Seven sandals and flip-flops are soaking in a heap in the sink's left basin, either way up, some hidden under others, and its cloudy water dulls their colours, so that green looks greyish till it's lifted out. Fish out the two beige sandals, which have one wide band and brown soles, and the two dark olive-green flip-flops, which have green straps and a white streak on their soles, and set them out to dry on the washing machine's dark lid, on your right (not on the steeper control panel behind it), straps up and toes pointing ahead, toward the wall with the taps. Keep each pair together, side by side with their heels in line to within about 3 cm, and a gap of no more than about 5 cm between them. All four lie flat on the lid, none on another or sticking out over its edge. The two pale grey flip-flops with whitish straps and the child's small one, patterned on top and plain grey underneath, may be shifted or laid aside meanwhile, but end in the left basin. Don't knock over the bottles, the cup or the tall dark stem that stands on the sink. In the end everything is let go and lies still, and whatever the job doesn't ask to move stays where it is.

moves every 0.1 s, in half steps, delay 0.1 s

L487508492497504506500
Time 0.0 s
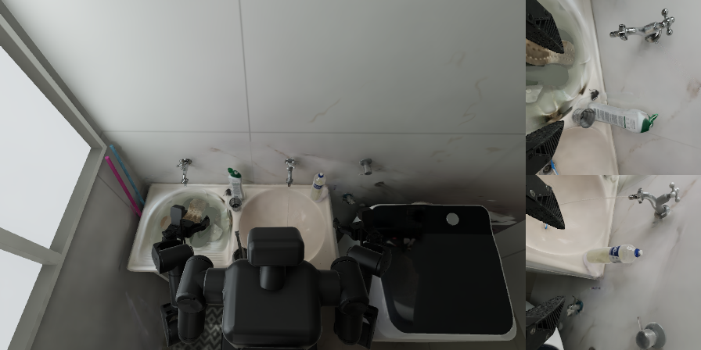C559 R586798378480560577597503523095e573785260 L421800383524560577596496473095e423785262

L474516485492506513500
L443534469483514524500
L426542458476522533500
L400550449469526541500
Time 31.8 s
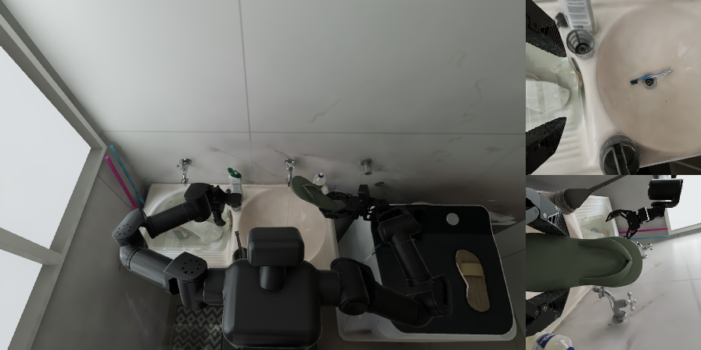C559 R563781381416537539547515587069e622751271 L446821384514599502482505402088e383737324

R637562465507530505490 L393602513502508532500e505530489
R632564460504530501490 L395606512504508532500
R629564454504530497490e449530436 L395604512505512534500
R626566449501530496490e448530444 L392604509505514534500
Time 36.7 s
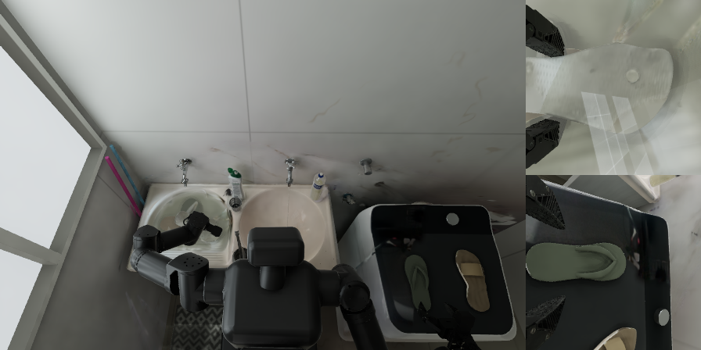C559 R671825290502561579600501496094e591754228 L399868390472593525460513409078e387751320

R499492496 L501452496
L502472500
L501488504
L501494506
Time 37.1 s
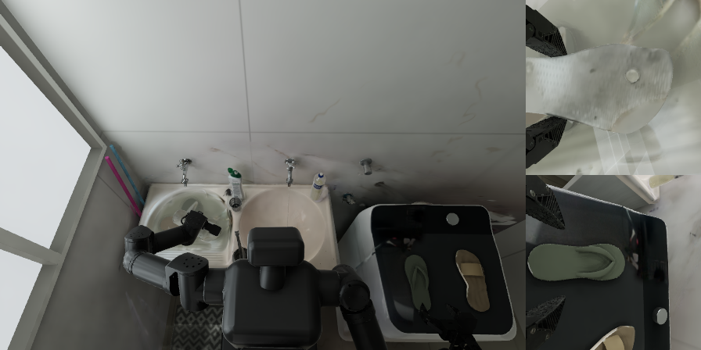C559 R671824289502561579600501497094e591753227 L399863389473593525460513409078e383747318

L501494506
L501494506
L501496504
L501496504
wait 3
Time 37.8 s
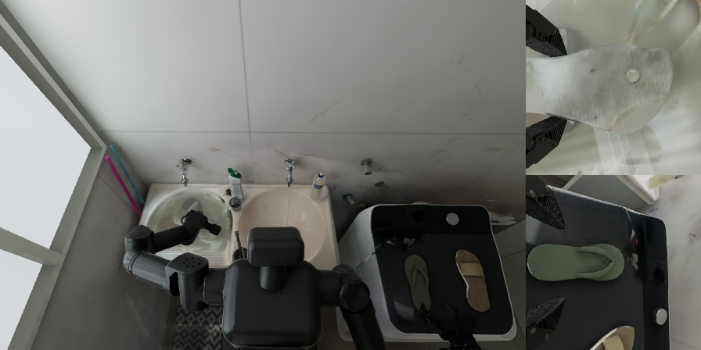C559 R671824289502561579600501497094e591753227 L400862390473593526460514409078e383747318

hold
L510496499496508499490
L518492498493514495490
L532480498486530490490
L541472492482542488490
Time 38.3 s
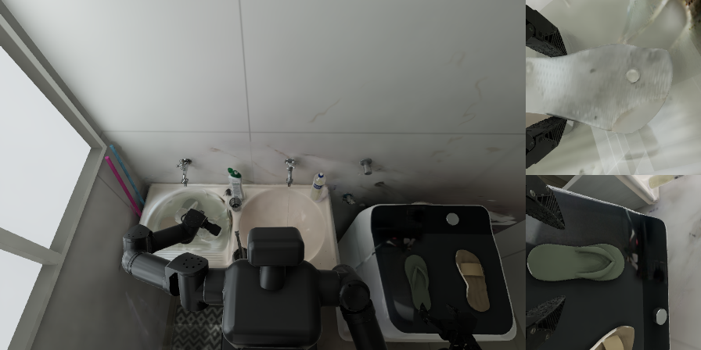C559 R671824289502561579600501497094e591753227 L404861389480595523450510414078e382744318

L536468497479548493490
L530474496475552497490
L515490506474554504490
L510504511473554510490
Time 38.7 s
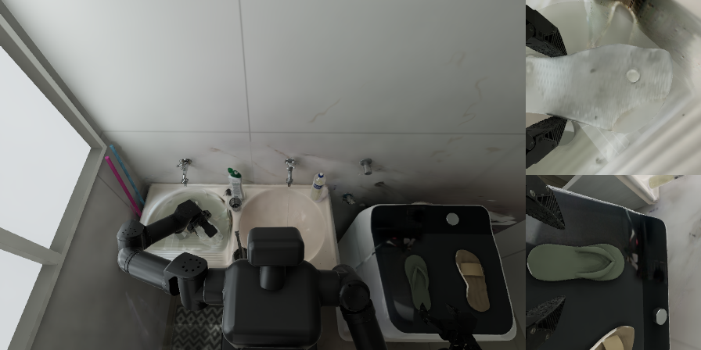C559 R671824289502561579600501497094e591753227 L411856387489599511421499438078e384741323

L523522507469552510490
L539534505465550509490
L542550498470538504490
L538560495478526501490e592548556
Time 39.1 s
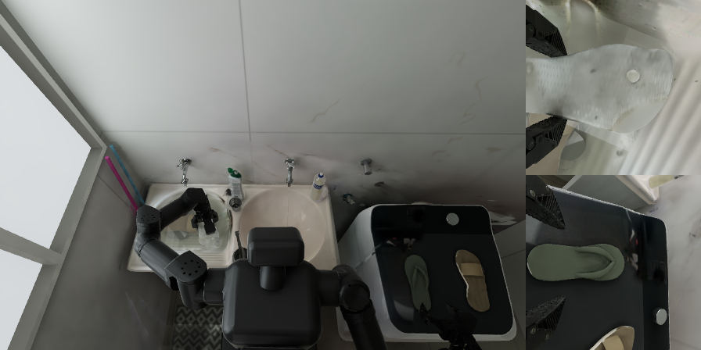C559 R671824289502561579600501497094e591753227 L419863388486599494406485471078e396745336

L517564492488512502490e571548529
L511564490494502499490
L499546490
L497530490
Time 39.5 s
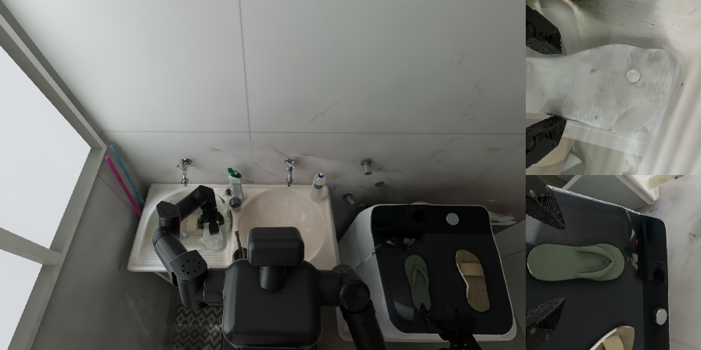C559 R671824289502561579600501497094e591753227 L421873387486598490404484477078e408751342

L497514492498500502518
L497508492498500502518
L499506494498500500516
L499504494498500500509
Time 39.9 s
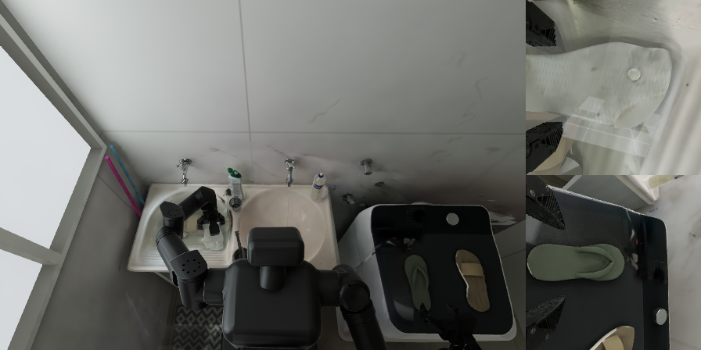C559 R671824289502561579600501497094e591753227 L421875388485598490404483477092e410753342

L497504492
L499504492
L499504494
L499502496
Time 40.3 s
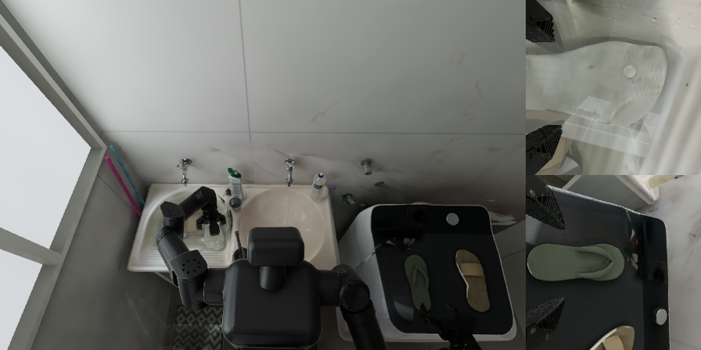C559 R671824289502561579600501497094e591753227 L421875387485598489404483477095e410753342

L502488500
L504476501
L501450510504496497500
L498430516505492495500
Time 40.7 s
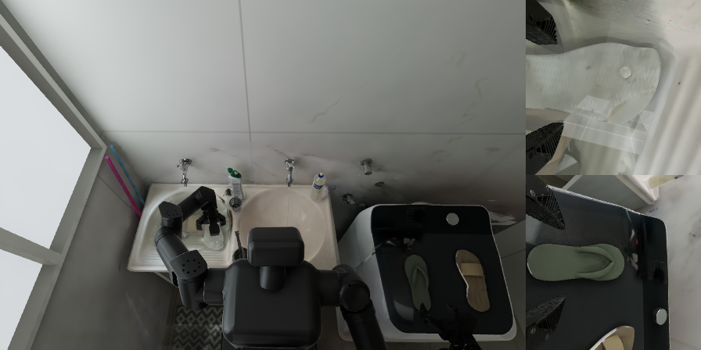C559 R671824289502561579600501497094e591753227 L421871386485598488405482476095e405750340

L470420518511478492500
L448420519516466488500
L419432511520452487500
L412440506522444485500
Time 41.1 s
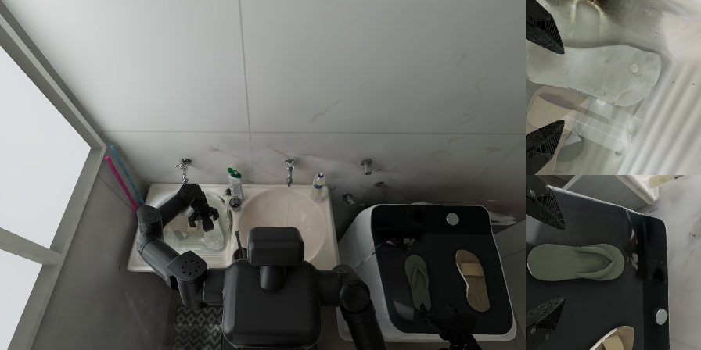C559 R671824289502561579600501497094e591753227 L411856389494600496412493453095e390742331

L416468493518442485500
L423490486515440488500
L431518483509440491500
L429536481507438493500
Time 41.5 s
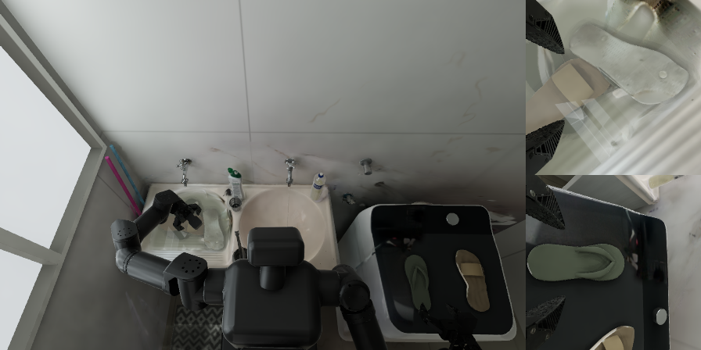C559 R671824289502561579600501497094e591753227 L396853388503600507441507420095e379738318

L420548493508438497500e494522473
L407550499506438501500e502528482
L409534514510440501500
L411518526512444502500
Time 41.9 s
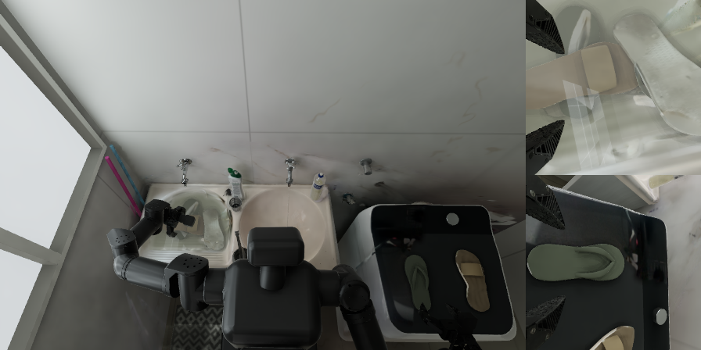C559 R671824289502561579600501497094e591753227 L379862388500599514481514403095e379741314

L429502530510460503500
L453496525508476503500
L478494515506488501500
L493498505
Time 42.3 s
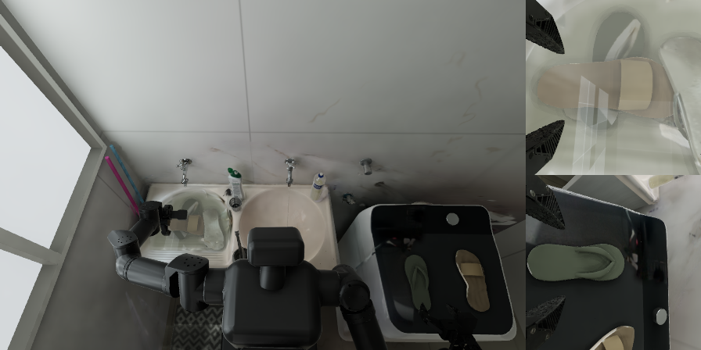C559 R671824289502561579600501497094e591753227 L368862393495598519501519402095e379742314

L500498502
hold
hold
hold
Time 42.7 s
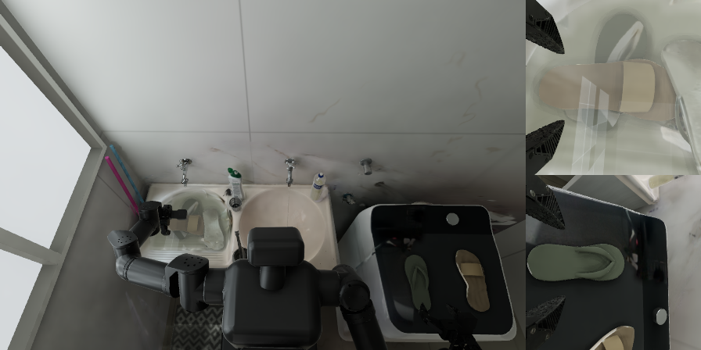C559 R671824289502561579600501497094e591753227 L368861393495598520501520402095e380743315

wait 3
L500512502496500499500
L501524504492500497500
L501542510492500497500
L500554512490500497500
L499556508490500499500
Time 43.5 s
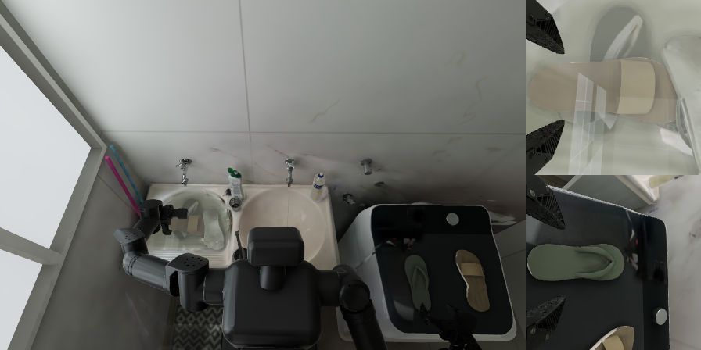C559 R671824289502561579600501497094e591753227 L369869394498599513501513401095e386749320

L495548511
L495532505
L494520501
L494510499498500500460e522514513
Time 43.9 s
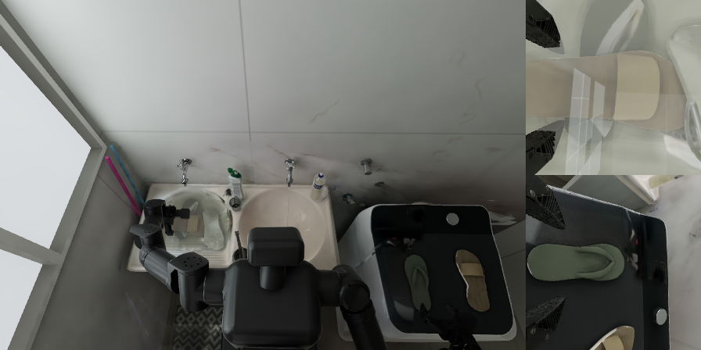C559 R671824289502561579600501497094e591753227 L369876396498599511501511401095e395756327

L498504498498500500460e515508508
L498500500500498500460
L500502500500500500460
L500502500500500500460
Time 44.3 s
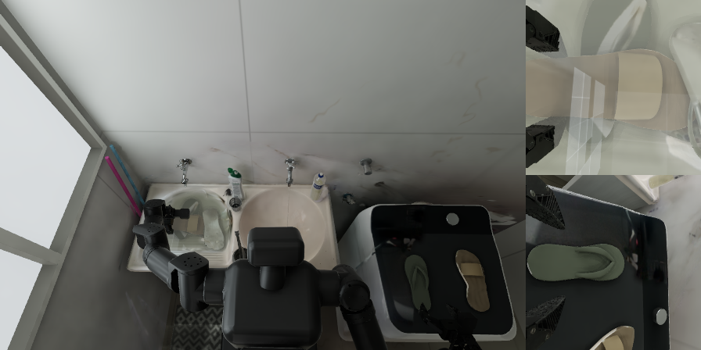C559 R671824289502561579600501497094e591753227 L369877396498599511502511401077e397757328

L500500500500500500460
L500500500500500500460
L494494499500500502490
L486488500
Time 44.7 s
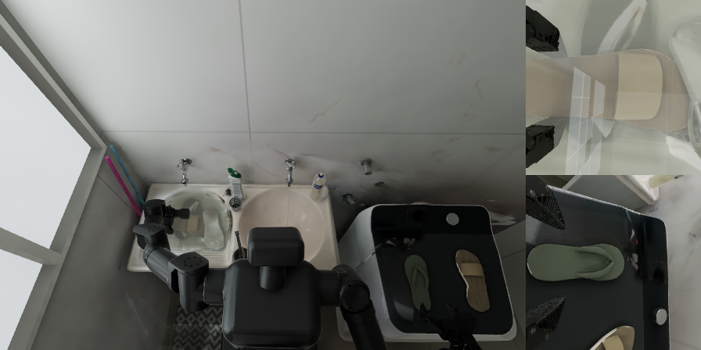C559 R671824289502561579600501497094e591753227 L369876396497599511502511401077e396756328

L473472498499500506490
L464458499499500510490
L470442500501502508490
L484434498501502504490
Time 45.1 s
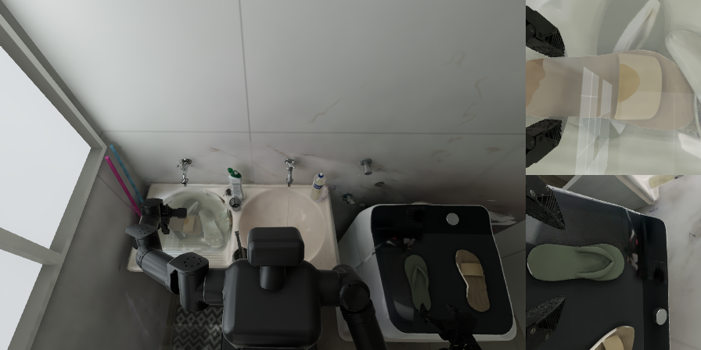C559 R671824289502561579600501497094e591753227 L362869394492599510501510400077e389750323

L493414493
L501396490
L502384488
L504382485
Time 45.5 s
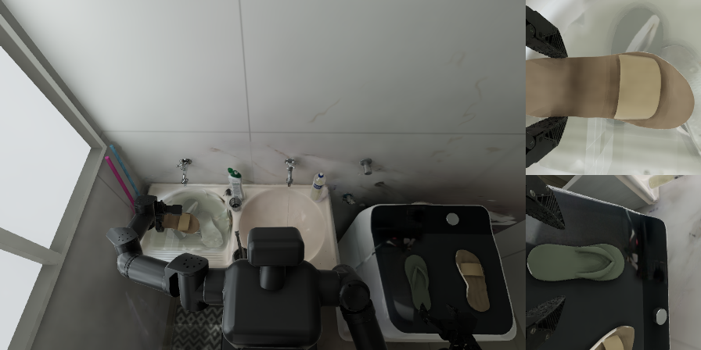C559 R671824289502561579600501497094e591753227 L361851390491599509501509400077e378739314

L503408490
L503436495
L504468499
L503486504
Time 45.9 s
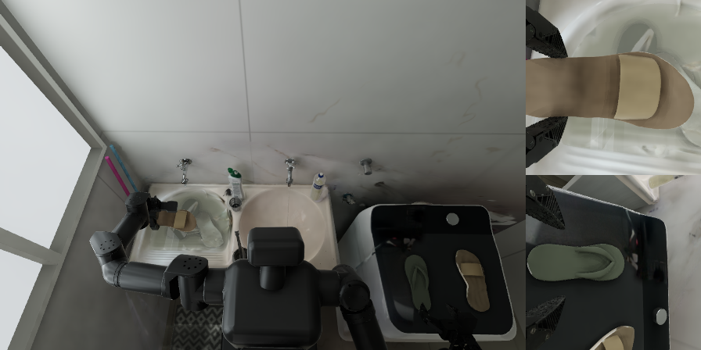C559 R671824289502561579600501497094e591753227 L361838388491599510501510400077e373731307

L503496504
L501496504
L501496504
L501496504
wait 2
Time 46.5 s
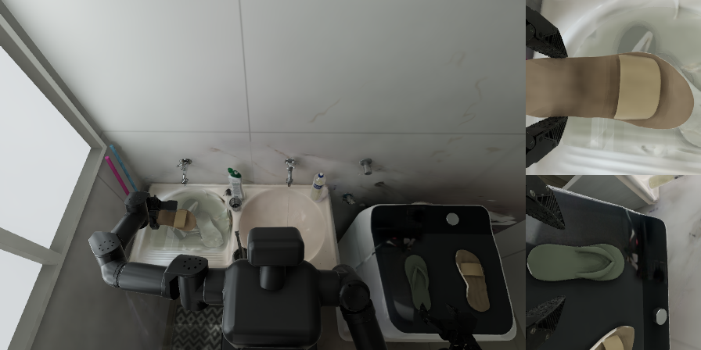C559 R671824289502561579600501497094e591753227 L361837389491599510501510401077e373730307

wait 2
R488500516500494500488 L520502499500502498490
R476500533502488502488 L538502501499504494490
R451500569503476506489 L583506501496508484490
R435500598505468509494 L611508501493510479490
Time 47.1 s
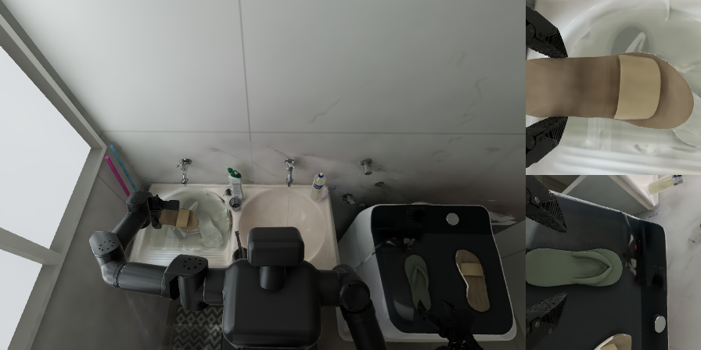C559 R666824295495560580600503504084e592754229 L369838389496600509499509400077e374731308

R423498619508462511500 L637508502493514475490
R420500624508460511500 L643504501493514475490
R412496625507458509500 L647496498491516475490
R407492620507456509500 L647492494491516475490
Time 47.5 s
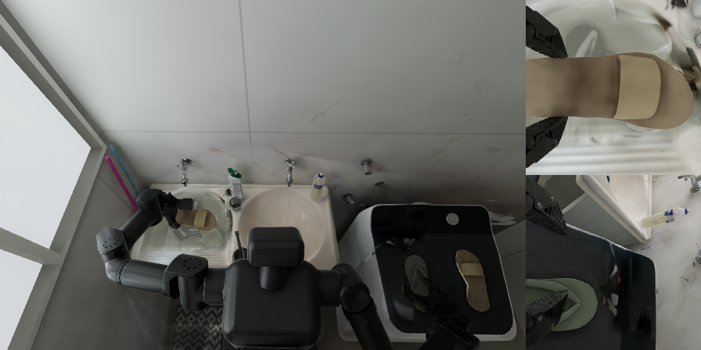C559 R650824318469555577594510531082e598756235 L397839388514599502491503400077e375734311

R400486610505454509500 L644486492493518475490
R397480607505452507500 L644482489493518475490e517532518
R390474600505450505500 L643476487493520477490e519536518
R385472592505450505500e530518560 L643476481493520477490
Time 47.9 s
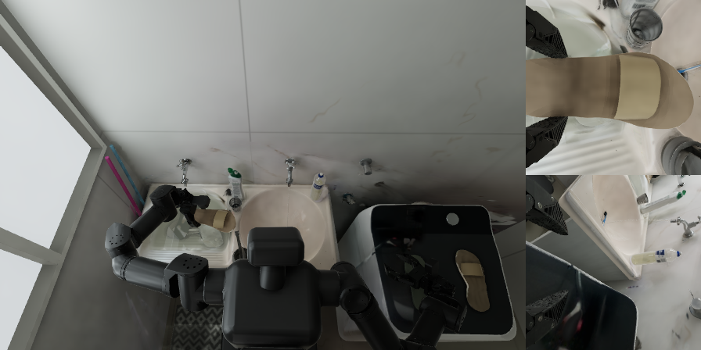C559 R629821338442550564578514560082e605759245 L425834387531595494479500402077e379738316

R380468583505448505500e531514562 L642472479493522479490
R380462579505446503500 L639466481495524480490
R374456566502444502500 L642458487497526480490
R372454556502442500500 L640454489498528482490
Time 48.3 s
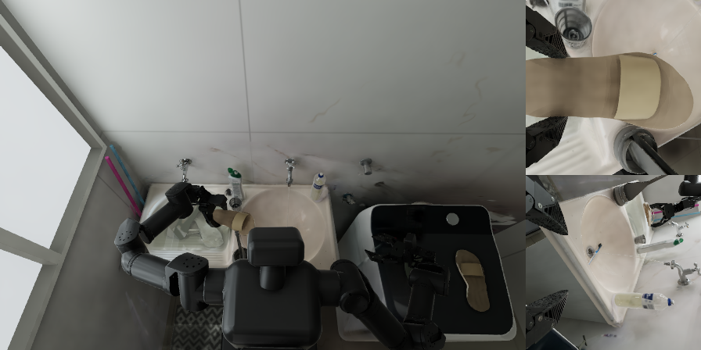C559 R605815352421547539551516585082e612760257 L453828382542589483464500407077e385744322

R369450544501438496500 L639452495502532486490e553540547
R370448536501438492500 L638450503507534489490e562540552
R369444528500440488500 L639450513513536492490
R370444524500442486500e540458604 L634452522518540498490
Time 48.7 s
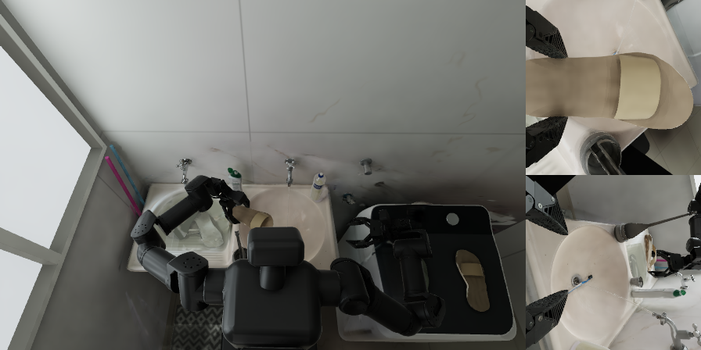C559 R578806358414550503513517598082e619757273 L480819383543587477443506418077e397750333

R371440528504450485500e532460605 L625454529523548503490
R375440531506458483500 L619458530525552509490
R372438538512468484500 L601462519523552509490
R371434544516474486500 L587468504521552509490
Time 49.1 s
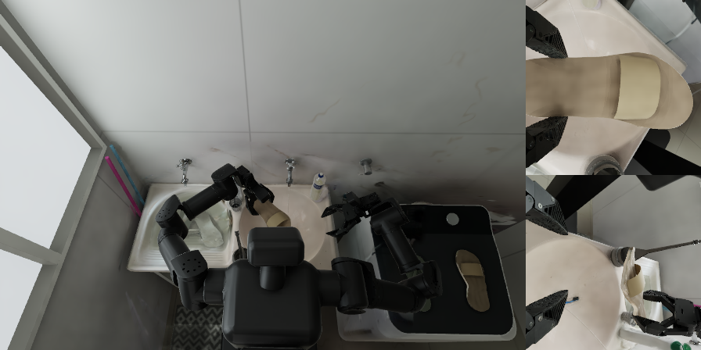C559 R552796362422559479486516598082e621753293 L503810387532592478417515446077e414749347

R376434535516476486500 L554482497513538508490
R380434524518474485500 L535488491507528505490
R411446514515476490500 L512498496505512503490
R438458504511480492500e483478567 L506500497
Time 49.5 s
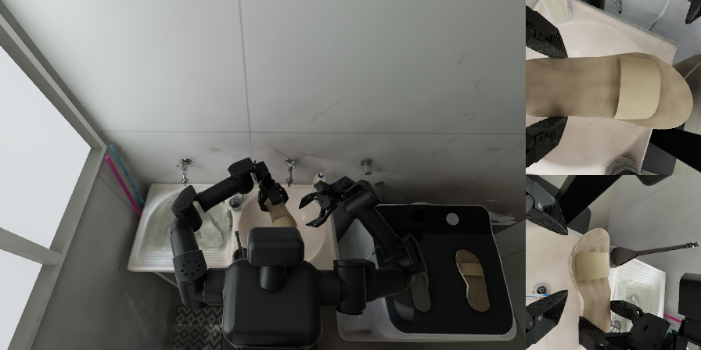C559 R530786366432568473471510595082e616755309 L511807387523595479408515465077e425746353

R472480504505490495500e499476534
R494490503 Le499488504
R503498504 Le499488504
R503500504
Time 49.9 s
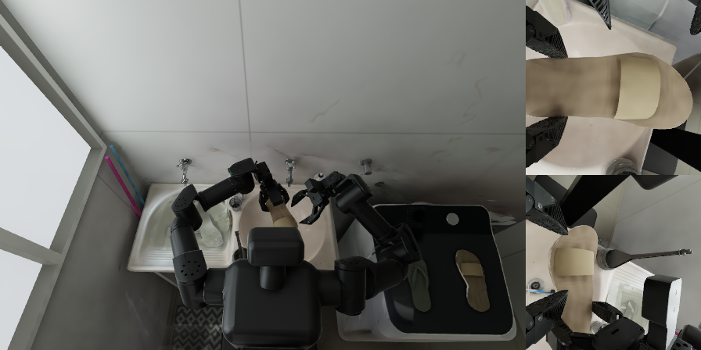C559 R527783366435570471467508594082e614753316 L511807386523595479408515465077e425745353

hold
hold
hold
hold
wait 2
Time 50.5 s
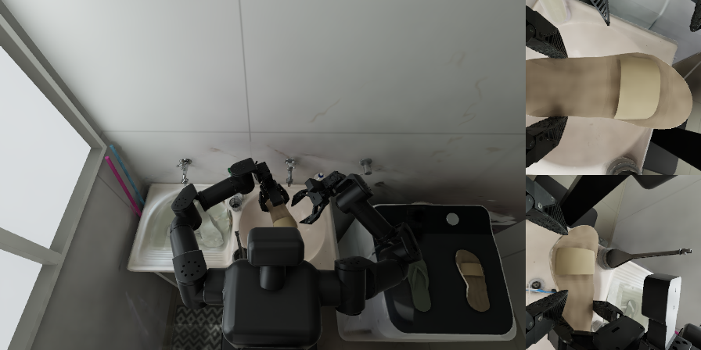C559 R527783367435570471467508594082e614753316 L511807386523595479408515465077e425745353

hold
R492510497
R485520492
R472536484502500500500
R461546477504500499500e497512490
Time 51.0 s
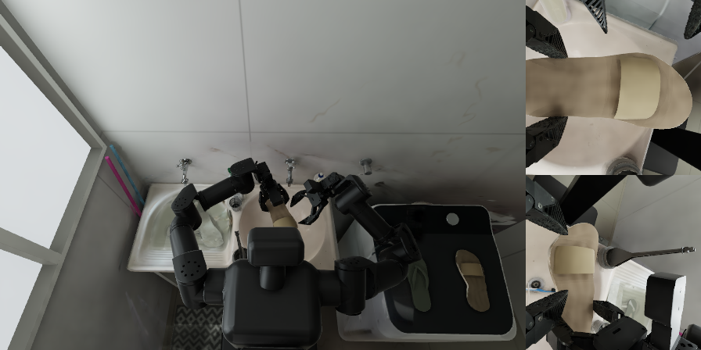C559 R524787367435571473468507595082e614754315 L511807386523595479408515465077e425745353

R460546473e495514493
R466542474
R476528485
R482516486
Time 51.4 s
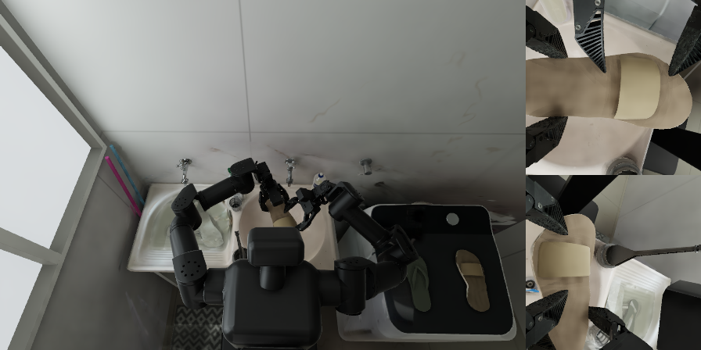C559 R518795363435571473468506594082e613756314 L511807386523595479408515465077e425745353

R491508495500500502460
R495504495500498502460
R497502496500498500460
R498500498500500500460
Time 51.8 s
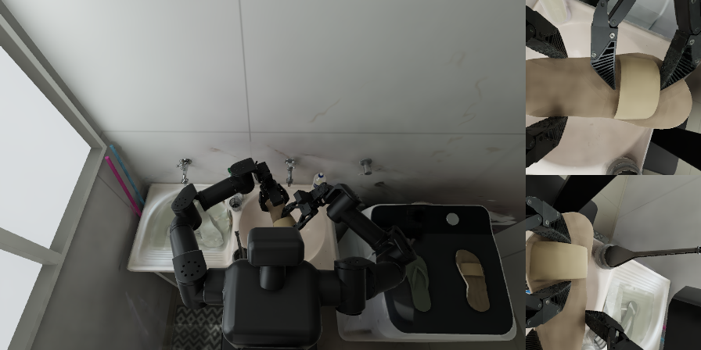C559 R517795362435571473467506594048e612757314 L511807386523595479408514465077e425745353

R498500500500500500460
R498500500500500500460
R498500500500500500460
R498500500500500500460
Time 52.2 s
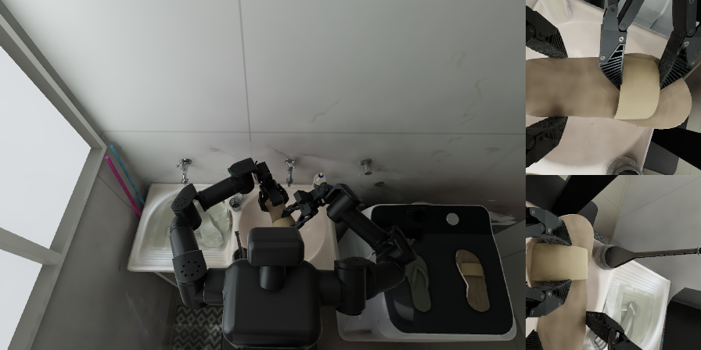C559 R517795362435571473467506594045e612757314 L511808386523595479408514465077e425745353

hold
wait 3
L502500500500500500519
L502500500500500500519
L502500500500502500516
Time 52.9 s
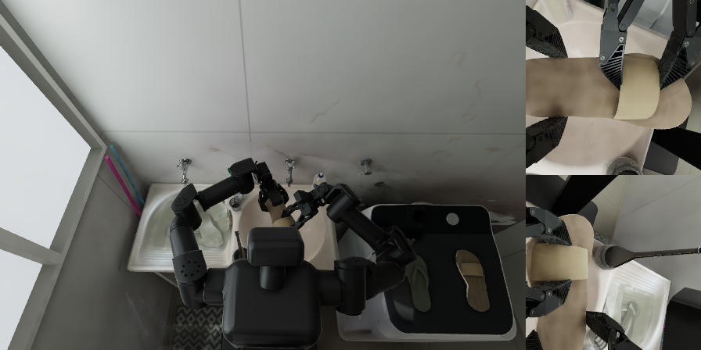C559 R517796362435571473467505594045e612757314 L512807386523595479408515465086e425745353

L496500503500500500509
L493504505
L493504505
L494504503
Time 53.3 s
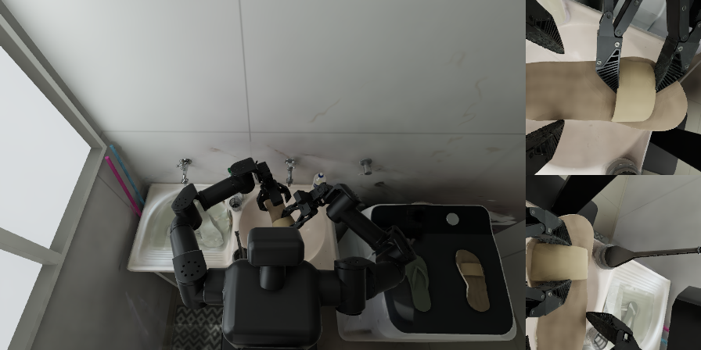C559 R517796362435571473467506594045e612757314 L512807386524595479408515465095e425745353

L496504501
L496498501
L496494501
R506498497501500506490 L491468507
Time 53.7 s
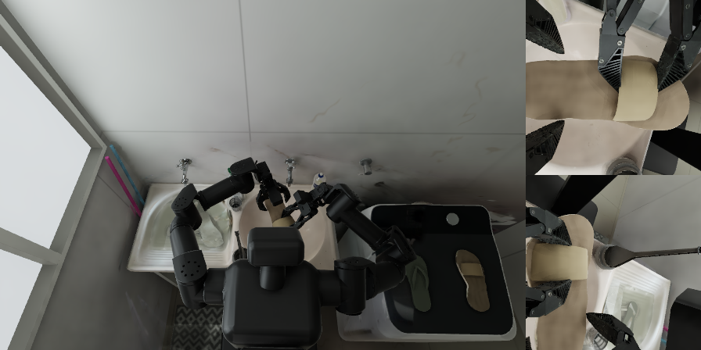C559 R517796362435571473467506594045e612757313 L511807386523595479408515465095e424744354

R511498494499498510490 L485444512
R529500492501500522490 L465438513495490495500e460464499
R541496488503500534490 L444448506488482489500e436470487
R558490494505506540490 L406488493480466487500
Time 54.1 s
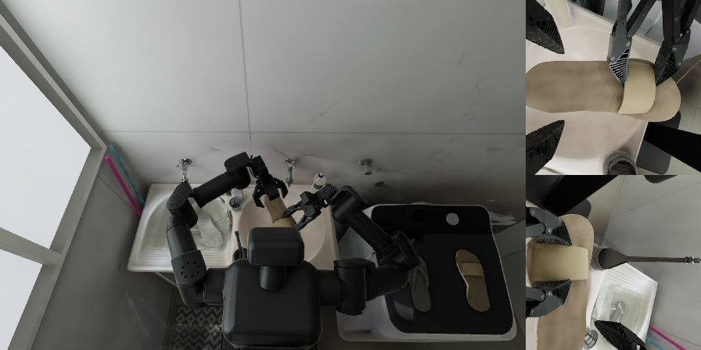C559 R520793360425560473464497593045e615757306 L504797387528593475410516458095e416741351

R563482502508512545490 L388520477471454482500
R571468517514524546490 L368546463466444484500
R572452528521532548490 L361556460466440488500
R584450537520540542490e502508413 L365552458469440492500
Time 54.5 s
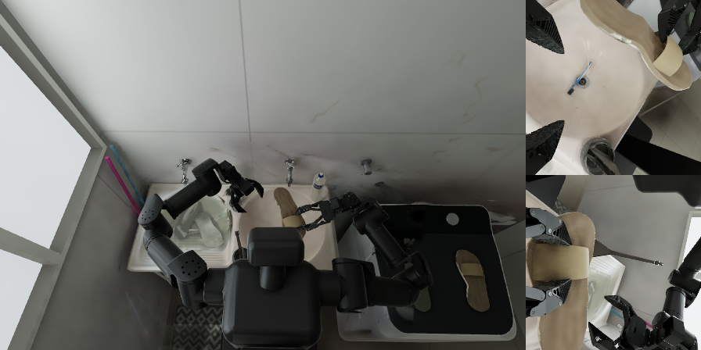C559 R532783364406532490481475595044e620757290 L481802383549582471435513426095e395741336

R587446545518546542490e489518417 L364552462469440496500
R594440550516552540490 L366554468472438502500
R602442551513554537490 L367558474474436504500e443476405
R613444547511556533490 L368558482477436507500e456474415
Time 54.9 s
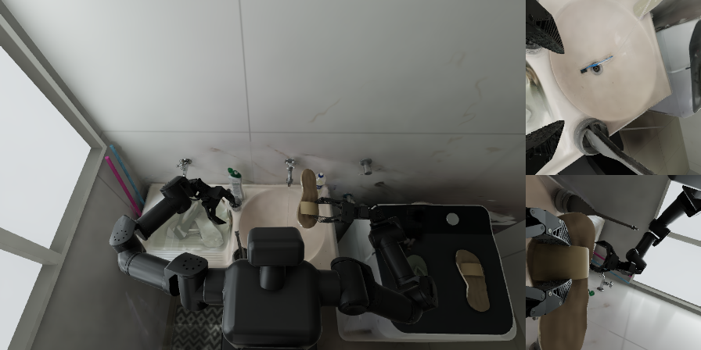C559 R550769374403504526523463590044e618759275 L454812378561577481474497403095e379737317

R621446546509556533490 L369564488477436509500
R630452539506556531490e457532435 L371566501483436510500
R634456534506556529490e452534442 L366570510485434512500
R641460527504556530490 L369576516486434514500
